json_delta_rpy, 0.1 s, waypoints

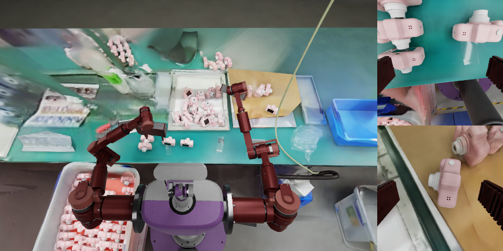R 778 -323 118, 53 -31 -79, -48 -87 1, 80. L 437 195 131, 0 -1 -100, -13 -99 1, 92. Camera -113 -39 1284, 48 3 -88, 2 -100 -2

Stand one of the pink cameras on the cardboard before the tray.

{"right": {"position": {"x": 0.4, "y": -0.5, "z": 0.9}, "rotation": {"roll": 0.2, "pitch": 0.9, "yaw": 0.6}, "grip": 0.86}, "left": {"rotation": {"roll": -0.2, "pitch": 0.1, "yaw": -0.4}}}
